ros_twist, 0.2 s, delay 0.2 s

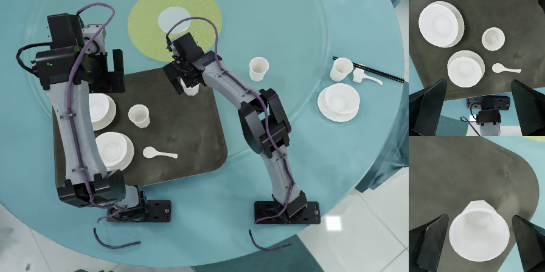R 431 81 51, 45 32 -83, 59 -81 0, 87. L 274 280 286, 47 2 -88, 2 -100 -1, 87. Camera -124 -4 1003, 35 3 -94, 1 -100 -3

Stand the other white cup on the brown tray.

right_twist: {linear: {x: 0.000, y: -0.012, z: 0.160}, angular: {x: 0.01, y: -0.02, z: 0.00}}
right_gripper: {position: 0.087}
left_twist: {linear: {x: 0.000, y: 0.000, z: 0.000}, angular: {x: 0.00, y: 0.00, z: 0.00}}
left_gripper: {position: 0.087}
